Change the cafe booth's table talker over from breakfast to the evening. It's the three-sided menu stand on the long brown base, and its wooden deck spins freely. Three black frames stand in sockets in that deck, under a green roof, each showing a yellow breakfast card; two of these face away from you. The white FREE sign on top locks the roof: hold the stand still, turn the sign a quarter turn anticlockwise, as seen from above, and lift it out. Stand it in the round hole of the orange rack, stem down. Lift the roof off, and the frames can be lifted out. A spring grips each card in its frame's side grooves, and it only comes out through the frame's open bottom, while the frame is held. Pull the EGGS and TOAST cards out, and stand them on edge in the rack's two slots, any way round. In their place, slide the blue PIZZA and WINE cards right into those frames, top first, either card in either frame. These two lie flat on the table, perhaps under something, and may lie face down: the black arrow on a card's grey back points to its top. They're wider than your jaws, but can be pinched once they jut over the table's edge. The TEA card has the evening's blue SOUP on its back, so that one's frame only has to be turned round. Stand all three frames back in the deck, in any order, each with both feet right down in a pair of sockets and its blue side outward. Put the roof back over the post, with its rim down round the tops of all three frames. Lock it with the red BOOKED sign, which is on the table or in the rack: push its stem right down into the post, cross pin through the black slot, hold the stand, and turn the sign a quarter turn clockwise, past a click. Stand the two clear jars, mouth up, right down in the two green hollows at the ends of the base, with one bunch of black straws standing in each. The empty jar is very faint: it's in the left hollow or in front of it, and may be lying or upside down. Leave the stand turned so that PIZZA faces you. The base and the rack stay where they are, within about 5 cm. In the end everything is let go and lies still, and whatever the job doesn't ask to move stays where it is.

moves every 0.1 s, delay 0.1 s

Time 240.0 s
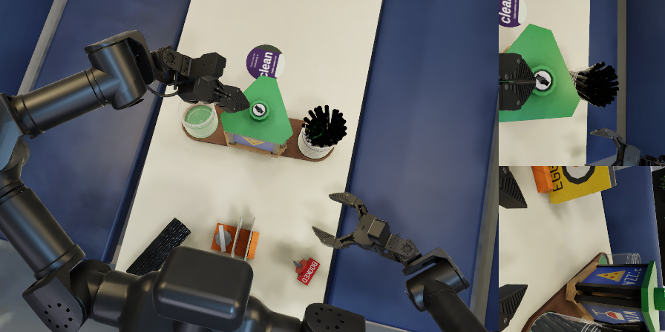C580 R548797266421546540549507587094e608707182 L499751330567574494486504401000e386692289

R506509466504497504500 L494500494500490497500
R507511462503497503500 L493500494500489496500
R505511462502499501500 L493500494500489496500
R503510462501501499500 L493501494500489496500
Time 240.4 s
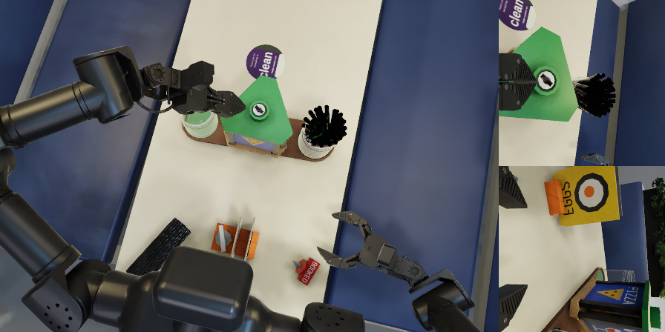C580 R549800254418540540545504589094e608709182 L497751329571570504500505400000e379694285

R503509462501501498500 L494501494500490496500
R503509462500503496500 L494501494500490496500
R502509462499505494500 L493501494499489496500
R500507462499505494500e499484498 L493502493499490496500
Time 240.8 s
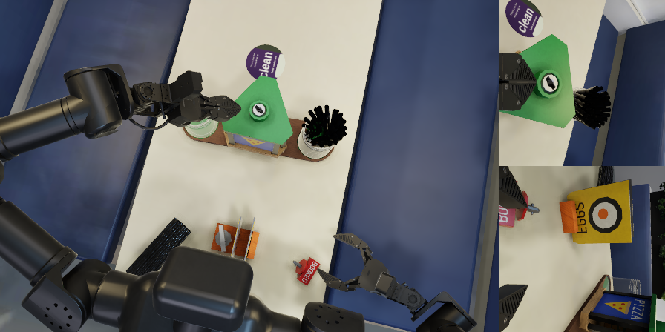C580 R550804238422544544549499587094e607706180 L494751327574565517519504402000e371698280

R499506463499505494500e499486500 L494503494500490496500
R498507463499504494500 L495502494500490496500
R499505469499503495500 L495502494499492497500
R499504476499503496500 L496502495499494498500
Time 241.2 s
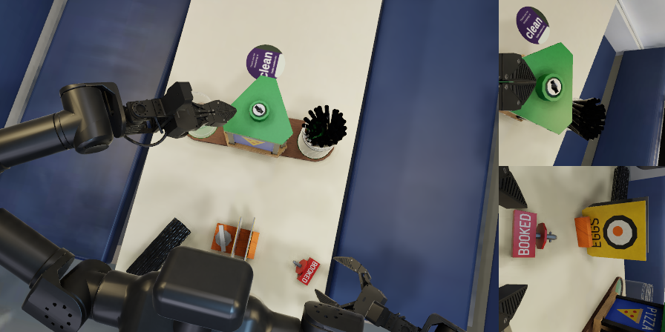C580 R549806225429550549554495584094e607702179 L491752326574561528533503406000e366702276

R500502488 L495506495500490497500
R500500496 L494509495500485495500
L498514493498491497500
L502514495
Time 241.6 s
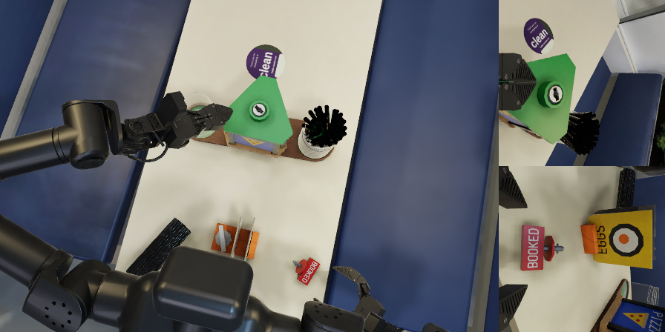C580 R549807221430552550555494583094e606700178 L490754325572557539548500412000e363705273

L502510500
L501509501
L502508501
L502508501
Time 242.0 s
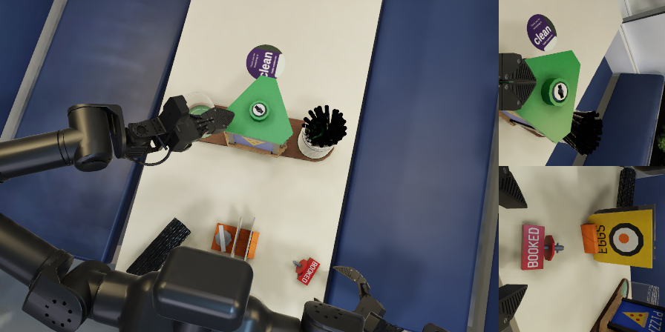C580 R549807221430552550555494583094e606700178 L491757325572557539547500412000e363706274

L501508501500499500500e501506502
L500508502e501507502
L501504500
hold
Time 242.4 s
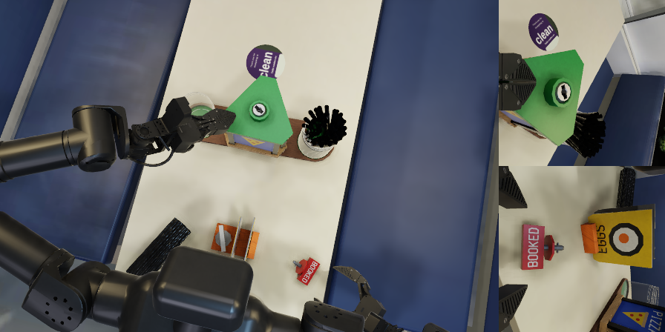C580 R549807221430552550555494583094e606700178 L491759325572558539548500412000e364707275

hold
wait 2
R494505504499500501500 L500502500
R489509507 L499503500
R487509508500500502500 L499504501
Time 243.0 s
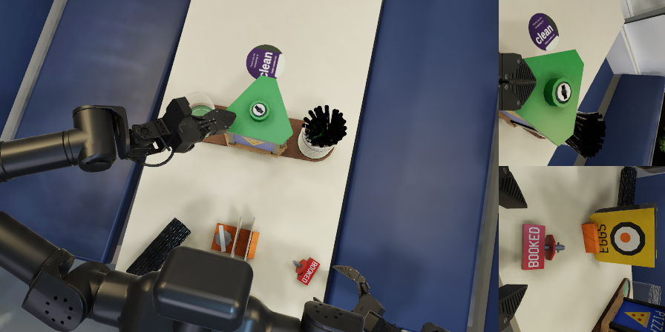C580 R548808222431552550556495583094e606701178 L492759325572557539548500412000e364708275

R492505506 L499503500
R494505506500500501500 L499503500
R495506506 L499503500
R493504505499500501500 L499503500
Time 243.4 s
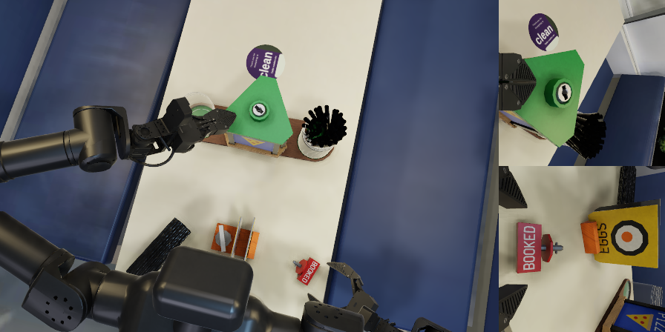C580 R545811224430551550556496583094e607704179 L492760326572557540548500412000e364708275

R495503504 L499503500
R495503504 L499503500
R495504504500500501500 L499503500
R494504504 L499503500
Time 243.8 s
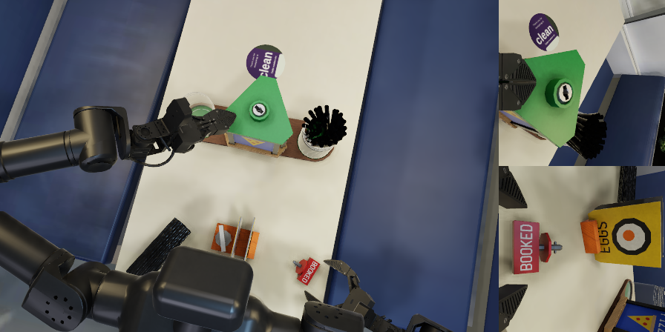C580 R543812226429551549556497583094e607706180 L492760326572557540548500412000e364708275

R496504503 L499503500
R498502503500500501460 L499503499
R499500502500500501460 L499503499
R500500501500500500460 L499503499
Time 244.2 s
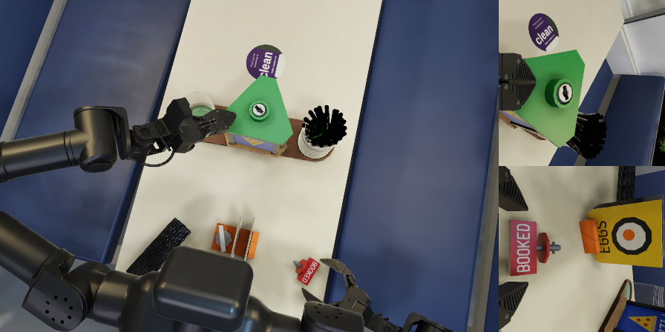C580 R542813226429550549556498583072e607707180 L492760326572557540548500412000e364708275

R500500501500500500460 L499503499
R500500501500500500460 L499503499
R500500501500500500460 L499503499
L499502499
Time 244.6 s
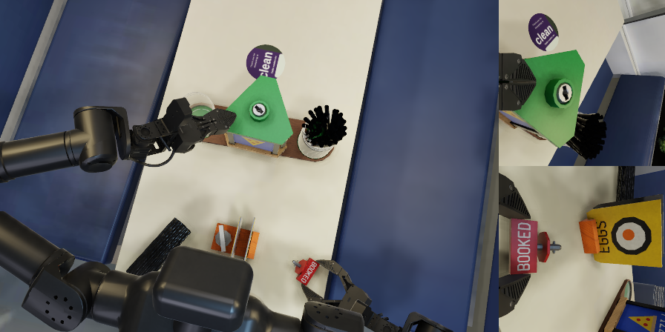C580 R542813227429550549556498583072e607707180 L492760326572557540548500412000e364708275

L499502499
L499502499
L499502499
L499502499
L499502499
L499502499
L499502499
R500486504501500500490 L500502499
R501472508502499501490 L500502499
R502476508 L500502499
R496485514508498503490 L500502499
R489488519515495505490 L500502499
